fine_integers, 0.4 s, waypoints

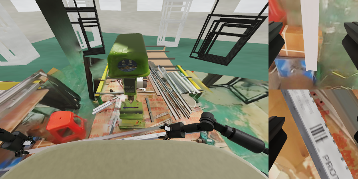R 377 -210 129, 20 50 -84, 95 -31 4, 65. L 288 812 67, -2 19 -98, -99 -14 0, 58. Base. Camera 116 1 869, 72 0 -70, 0 -100 0
37731,-21049,12878,-22243,-16336,-6791,6548,28831,81243,6673,-22618,19734,2195,5781,0,0,0

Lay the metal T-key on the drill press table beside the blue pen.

35154,-29296,11365,-24258,-10843,-10308,4832,28231,80841,7445,-22450,19827,2406,6024,0,0,-10
